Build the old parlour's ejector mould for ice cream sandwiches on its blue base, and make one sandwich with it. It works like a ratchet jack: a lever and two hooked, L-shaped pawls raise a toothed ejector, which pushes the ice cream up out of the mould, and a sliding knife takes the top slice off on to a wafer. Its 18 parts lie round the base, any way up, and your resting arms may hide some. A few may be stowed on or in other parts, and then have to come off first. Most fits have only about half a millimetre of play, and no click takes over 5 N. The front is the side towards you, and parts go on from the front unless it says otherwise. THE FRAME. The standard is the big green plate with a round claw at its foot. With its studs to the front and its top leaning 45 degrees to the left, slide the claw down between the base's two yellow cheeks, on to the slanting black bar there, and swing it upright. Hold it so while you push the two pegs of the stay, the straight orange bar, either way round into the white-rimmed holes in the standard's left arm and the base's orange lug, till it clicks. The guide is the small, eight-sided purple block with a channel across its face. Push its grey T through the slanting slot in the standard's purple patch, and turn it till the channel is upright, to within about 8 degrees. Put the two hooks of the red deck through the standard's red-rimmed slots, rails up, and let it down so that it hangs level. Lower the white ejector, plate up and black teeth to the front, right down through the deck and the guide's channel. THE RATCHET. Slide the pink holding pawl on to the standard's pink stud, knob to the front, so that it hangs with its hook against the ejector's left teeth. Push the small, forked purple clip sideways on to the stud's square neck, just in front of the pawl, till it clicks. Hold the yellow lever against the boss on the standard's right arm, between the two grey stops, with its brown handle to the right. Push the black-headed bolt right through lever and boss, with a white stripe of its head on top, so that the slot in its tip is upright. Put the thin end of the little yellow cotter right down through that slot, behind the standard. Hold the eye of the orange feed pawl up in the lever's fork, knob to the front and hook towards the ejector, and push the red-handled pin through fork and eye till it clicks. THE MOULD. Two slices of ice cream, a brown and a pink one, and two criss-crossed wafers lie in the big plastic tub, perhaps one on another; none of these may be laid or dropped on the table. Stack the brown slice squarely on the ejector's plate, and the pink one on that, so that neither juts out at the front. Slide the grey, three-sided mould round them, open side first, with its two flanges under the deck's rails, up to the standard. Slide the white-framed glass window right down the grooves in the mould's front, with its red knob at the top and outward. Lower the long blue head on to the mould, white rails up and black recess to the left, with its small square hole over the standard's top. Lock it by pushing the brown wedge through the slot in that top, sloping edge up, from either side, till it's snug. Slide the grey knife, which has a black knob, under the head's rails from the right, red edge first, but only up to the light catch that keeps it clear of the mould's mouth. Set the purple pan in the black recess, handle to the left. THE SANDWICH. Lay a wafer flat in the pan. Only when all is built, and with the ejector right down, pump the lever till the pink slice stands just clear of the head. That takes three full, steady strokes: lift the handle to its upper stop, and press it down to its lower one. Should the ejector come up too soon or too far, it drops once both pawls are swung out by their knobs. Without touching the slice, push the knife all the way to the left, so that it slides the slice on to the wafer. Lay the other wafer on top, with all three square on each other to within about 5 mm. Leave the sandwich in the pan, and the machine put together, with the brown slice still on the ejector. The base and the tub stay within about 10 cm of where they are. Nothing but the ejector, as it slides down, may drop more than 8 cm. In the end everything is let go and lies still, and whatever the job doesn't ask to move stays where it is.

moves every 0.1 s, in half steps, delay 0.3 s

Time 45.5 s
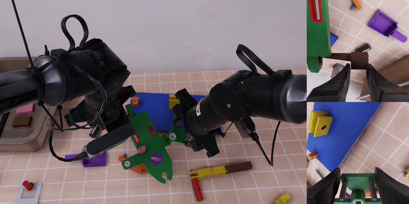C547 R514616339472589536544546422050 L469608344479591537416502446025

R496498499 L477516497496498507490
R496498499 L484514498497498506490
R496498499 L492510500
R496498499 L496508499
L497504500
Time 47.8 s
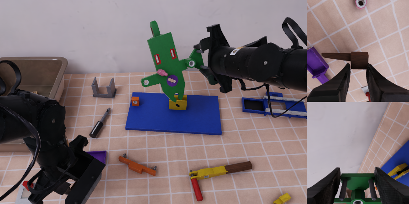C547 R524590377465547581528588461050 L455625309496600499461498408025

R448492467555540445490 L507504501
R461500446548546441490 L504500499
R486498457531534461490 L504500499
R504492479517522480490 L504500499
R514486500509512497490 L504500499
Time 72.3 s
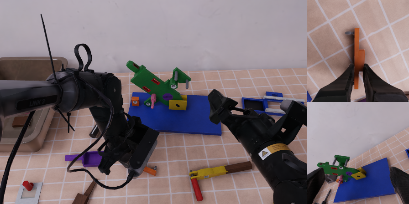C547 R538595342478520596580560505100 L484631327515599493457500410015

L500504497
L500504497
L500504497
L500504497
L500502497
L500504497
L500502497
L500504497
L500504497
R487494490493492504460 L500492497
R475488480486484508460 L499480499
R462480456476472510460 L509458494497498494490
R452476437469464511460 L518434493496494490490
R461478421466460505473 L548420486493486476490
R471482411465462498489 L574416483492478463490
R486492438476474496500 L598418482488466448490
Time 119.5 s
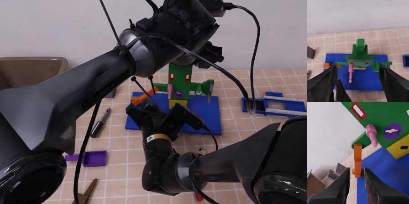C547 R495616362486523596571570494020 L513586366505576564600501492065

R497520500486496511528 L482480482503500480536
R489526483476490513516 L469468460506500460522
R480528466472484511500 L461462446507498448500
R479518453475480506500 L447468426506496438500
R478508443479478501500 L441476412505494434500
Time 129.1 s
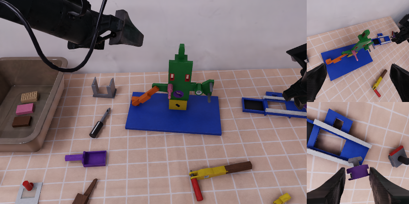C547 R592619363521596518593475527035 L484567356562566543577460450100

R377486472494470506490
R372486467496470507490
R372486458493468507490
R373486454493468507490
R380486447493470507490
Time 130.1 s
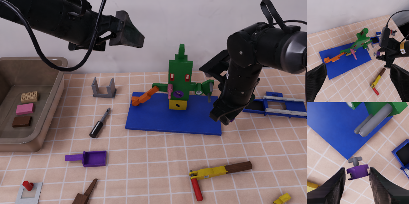C547 R541617350506599514573486567035 L484567355563566542576459450100

R428496459503470497490
R430502463506464492490
R421510463513454487490
R413518463517446483490
R410532463518442482490
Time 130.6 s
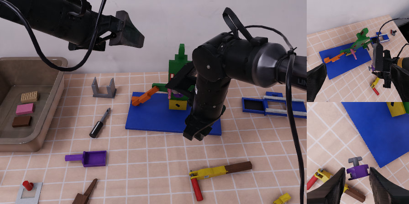C547 R524617340503599511558489581035 L484567355563566542576459450100

R413540460518442482490
R435550471516456487490
R458558483511470492490
R480544497509484494490
R497524506506494497490
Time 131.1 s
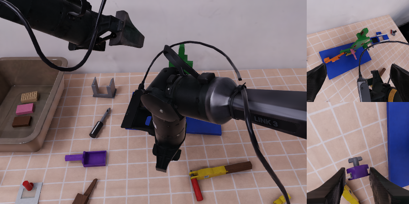C547 R505621330506597522523477595035 L484567355563566542576459450100

R501508507
R501502507
R501500507
R501500507
R501500507
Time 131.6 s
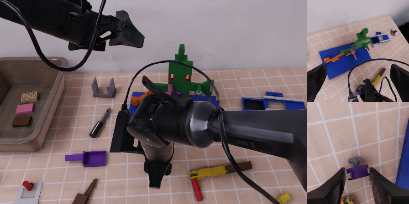C547 R501628327506596526512474596035 L484567355563566542576459450100

R501502504
hold
hold
hold
R503504500
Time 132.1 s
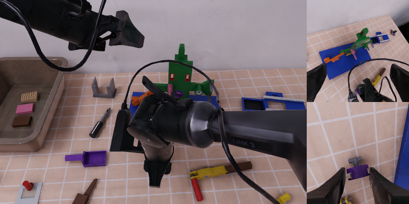C547 R501627328506596527512472595035 L484567355563566542576459450100

R501508501
R501510501
R501510501
R501510501
R501512501
R501508501
R501504501
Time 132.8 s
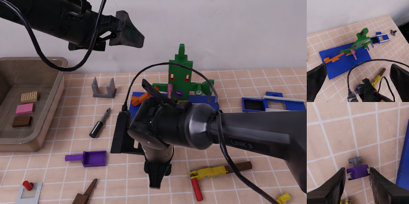C547 R501629328506596527512472595035 L484567355563566542576459450100

hold
hold
R500500500
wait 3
R500500500500500500514
R500500500500500500510
R501500499500500500506
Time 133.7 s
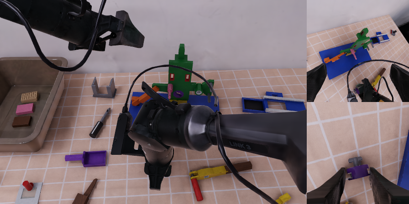C547 R501630328506596527512472595035 L484567355563566542576459450100

hold
R500494497
R497486497
R497468491
R496452487
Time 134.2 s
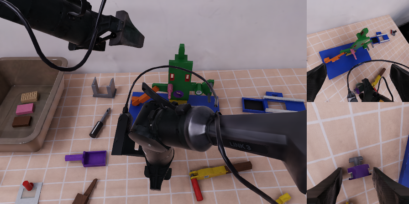C547 R501630328506596527512472595044 L484567355563566542576459450100

R493430482
R490416479
R489434480
R490458484
R493478490
R492484491
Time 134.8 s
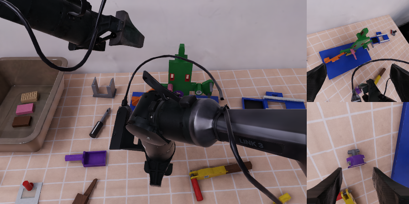C547 R502622327508596528513471595044 L484567355563566542576459450100

R492484491
R493484496
R494488497
R497494497
R499498499
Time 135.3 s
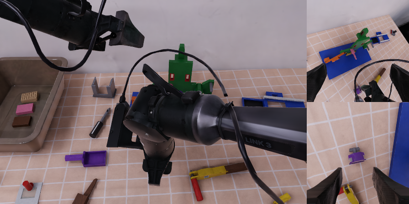C547 R501619326507596527513472595044 L484567355563566542576459450100

hold
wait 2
R499504496497490503500
R497506491496480507500
R496512484496460516500
R494520480497446523500
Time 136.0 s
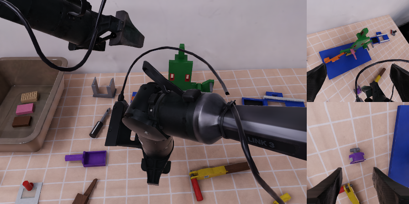C547 R501618325506596527512472595044 L484567355563566542576459450100

R497516486504438527500
R500510489513438530500
R507502499522442528500
R514496506532448527500
R530490516541456521500
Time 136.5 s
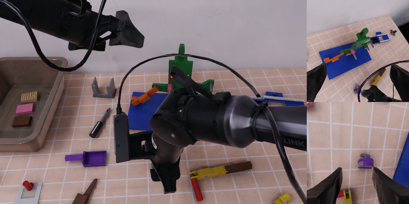C547 R500620321486596523484475595044 L484567355563566542576459450100

R542486523548464517500
R532488521535478510500
R518494516520492506500
R507498510507500501500
R506502506
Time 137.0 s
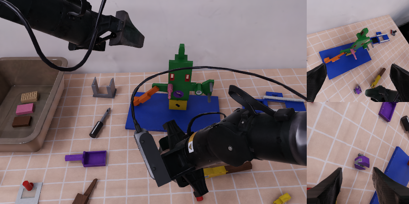C547 R504619321461586533459451577044 L484567355563566542576459450100

R506504506
R504504504
R506504503
R506504503
R504504501
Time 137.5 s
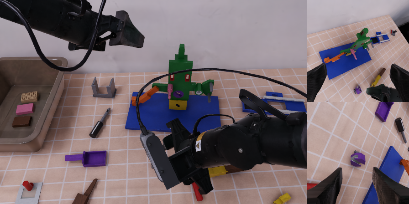C547 R505618322458583537458447574044 L484567355563566542576459450100

hold
hold
hold
hold
R494514506
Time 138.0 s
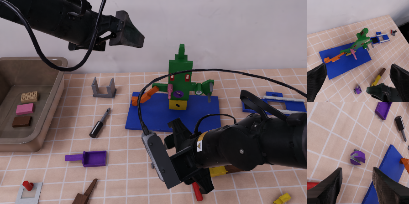C547 R506618323459583538459446573044 L484567355563566542576459450100

R487526513
R483536517
R480536517
R480528517
R482520515
R484512513
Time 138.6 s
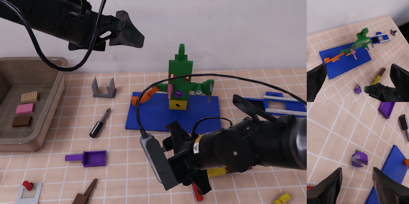C547 R505622324460583537458447573044 L484567355563566542576459450100

R486512511
R486512511
R486514511
R486516511
R487512510
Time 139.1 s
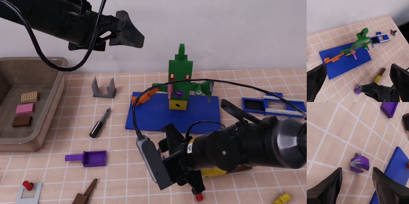C547 R503626326459583537458447573044 L484567355563566542576459450100

R490508507
R491504506
R493502504
R493502504
R493502504
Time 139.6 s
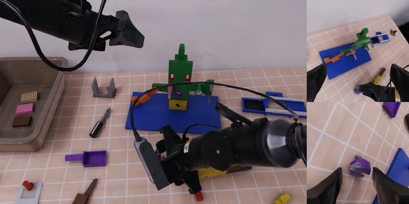C547 R502628327459583537458447573044 L484567355563566542576459450100

R494500503
R496500501
hold
hold
hold
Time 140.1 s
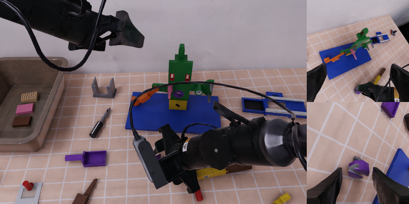C547 R501628327459583538458446573044 L484567355563566542576459450100

hold
R496500499
hold
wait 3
R501502499500498500478
R501502499500498500478
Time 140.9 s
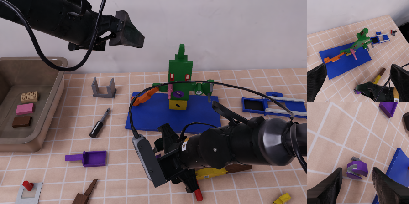C547 R501628328459583538460446574044 L484567355563566542576459450100

R501500499500498500488
R500502497500500500492
R501502499500500500492
R501502499500500500492
hold
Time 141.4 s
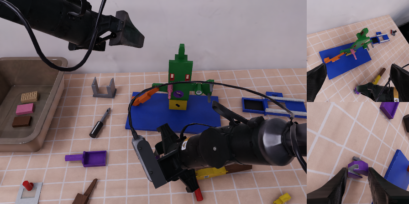C547 R501628328458583537458446573031 L484567355563566542576459450100

hold
hold
hold
hold
hold
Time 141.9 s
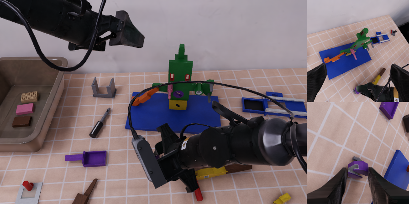C547 R500628328458583538458446573031 L484567355563566542576459450100

hold
R500490497
R499478499
R492452500497504506490
R483426500497508511490
R459412507494520528490
R441414511493532541490
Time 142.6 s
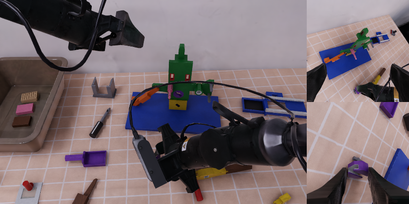C547 R501628327459583537459447574031 L484567355563566542576459450100

R431426518487546552490
R428434526483558562490
R436438543485566565490
R449448553484570564490
R469462562486572559490
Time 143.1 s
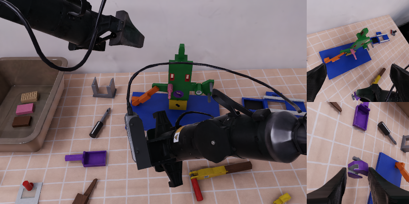C547 R493616328450577541485446583031 L484567355563566542576459450100

R484468566486576556490
R502474568487578552490
R517480565487580549490
R531492557488580545490
R541500550488582542490
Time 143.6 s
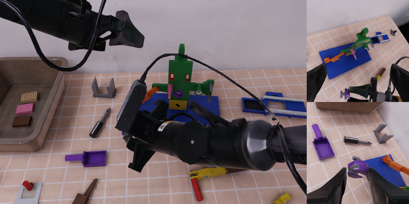C547 R485610338448561560546461580031 L484567355563566542576459450100

R554512537487582538490
R562520529487582535490
R566520522491574528490
R565520520496568521490
R561510527503554511490
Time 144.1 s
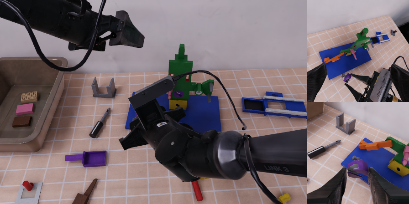C547 R493613348474557578590485541031 L484567355563566542576459450100

R555502536507544504490
R548494546510532499490
R546488553513526496490
R539486560511520497490
R531486562510514499490
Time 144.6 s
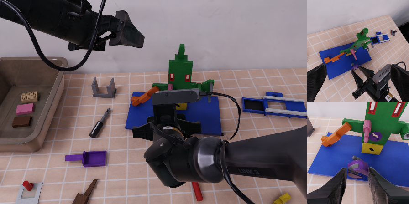C547 R506618352503557582600493501031 L484567355563566542576459450100

R517486545507508499490
R507488527
R500488514
R496488510
R496488510
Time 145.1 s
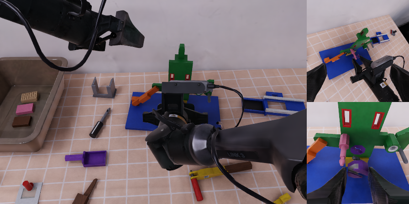C547 R513618361514553584599491489031 L484567355563566542576459450100

R496486510
R499488507
R500492506
R501496504
R500496503
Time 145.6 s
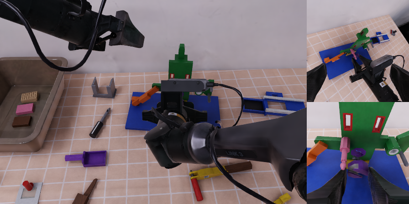C547 R513617362514552584599491488031 L484567355563566542576459450100

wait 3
R500496503
R501494507
R501496507
R501496504
hold
hold
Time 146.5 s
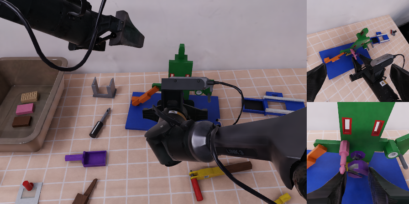C547 R513616363515551584599491488031 L484567355563566542576459450100

hold
R499500501
hold
R499500504
R500500508
R500500511
R500500514
R501498513
R501496510
R501496510
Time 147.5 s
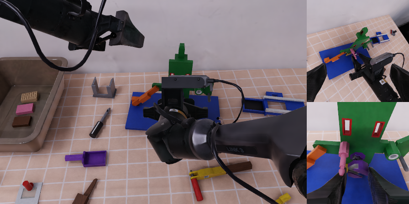C547 R513617364514552584599490489031 L484567355563566542576459450100

R501496510
R501496510
R501494510
R501496510
R501496510
R500498503
R500500497
hold
R499498493
R499496487500502503490
R499496484
R500496489
R503496494
R501498496
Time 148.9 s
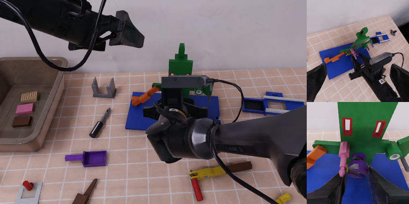C547 R513617364514552584599491489031 L484567355563566542576459450100

R501496496
R500496494
R499498493
R499498493
R499496493
R500496494
R501498496
R503498497
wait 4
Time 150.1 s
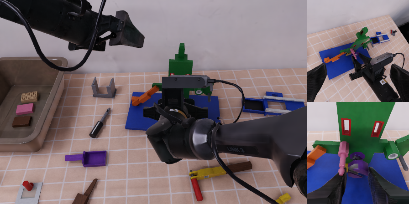C547 R513616363515552584599491488031 L484567355563566542576459450100

R499500501
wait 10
R496500501
R497500506
R497500508
R499500513
R500500514
R501498513
R503498511
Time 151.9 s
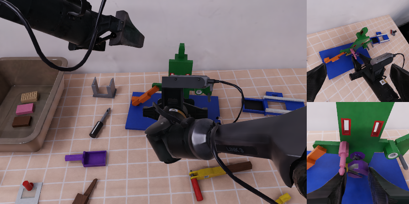C547 R513616363515552584599492488031 L484567355563566542576459450100

R506498509
R507502507
R507502507
R507502507
R508502506
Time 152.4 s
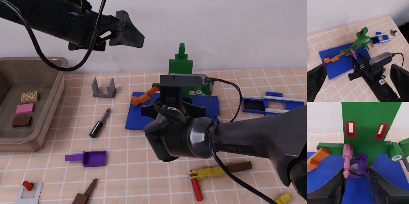C547 R512616364514552584599492489031 L484567355563566542576459450100

R508502506
R508502506
R507502504
R500500500
R496500496
R496500496
R499500490
R500502486499502501490
R504504482
R506504480
R504502484
R503500492
R501498493
R501498493
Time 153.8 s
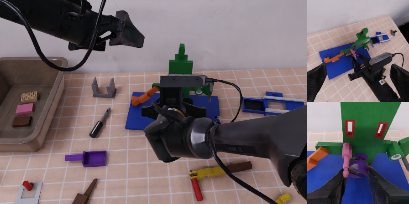C547 R512617363514553584599492488031 L484567355563566542576459450100

R500498492
R500498492
R500496492
R497498491
R499498493
R496498493
R494498494
R496500496
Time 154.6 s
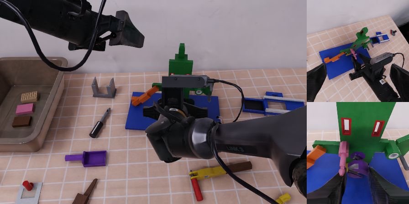C547 R513617363515553584599492488031 L484567355563566542576459450100

hold
R497500500
R497502503
R497502503
R497502503
R497502503
R497502503
R497502503
R497502503
hold
R496502501
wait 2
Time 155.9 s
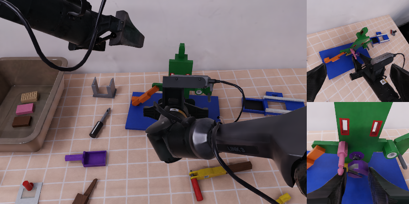C547 R513616363515553584599492487031 L484567355563566542576459450100

hold
hold
hold
R500502500
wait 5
R500502500
R503502500
R503502503
R503502506
R503500509
R504500513
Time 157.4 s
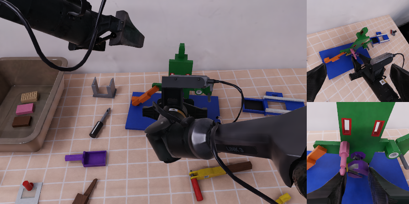C547 R513617363515553584599492487031 L484567355563566542576459450100

R507500513
R508500509
R510502507
R511502506
R511502506
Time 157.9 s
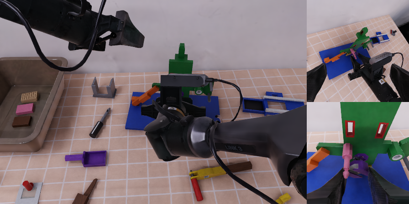C547 R512616364514553584599493488031 L484567355563566542576459450100

R510502507
R508502506
R508502506
R503500500
R496498496
R496498496
R500498492
R503500486
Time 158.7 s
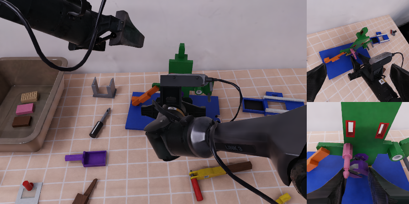C547 R512616364514553584599493489031 L484567355563566542576459450100

R506500480
R506500480
R504496487
R501490496
R499488496
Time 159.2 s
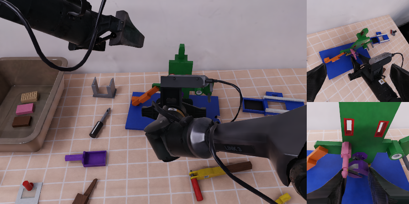C547 R513617363515554583599492488031 L484567355563566542576459450100

R497488494
R497488494
R497488494
R497488494
R499490496
R499494496
R500498497
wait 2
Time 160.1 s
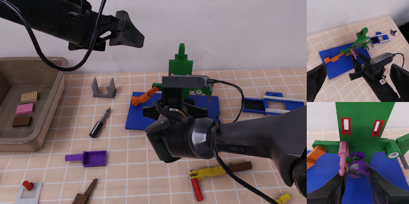C547 R513617363515553583599492487031 L484567355563566542576459450100

hold
hold
R501500501
R500498503
R500498503
R500498503
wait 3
R497498503
hold
R496498501
hold
hold
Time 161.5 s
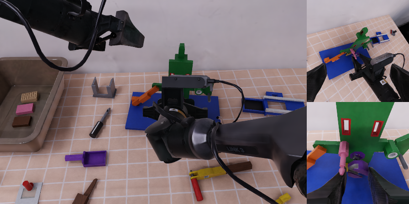C547 R513616363515553584599492488031 L484567355563566542576459450100

R499498501
hold
hold
hold
hold
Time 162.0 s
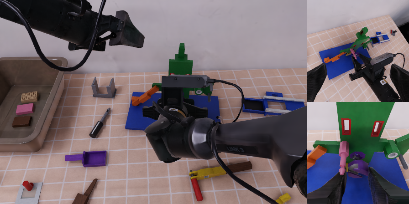C547 R513616363515553583599492487031 L484567355563566542576459450100

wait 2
R500496500
R500496503
R500498508
R500498511
R501498516
R507498513
R513506507
R514510506
R514510506
R514510506
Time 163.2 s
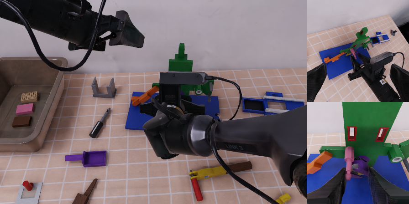C547 R511615364513553584599494488031 L484567355563566542576459450100

R514510506
R514510506
R513508504
R508506503
R503504500
R499500499
R496498496
R500502492
R503508489
R506510489
R510512485
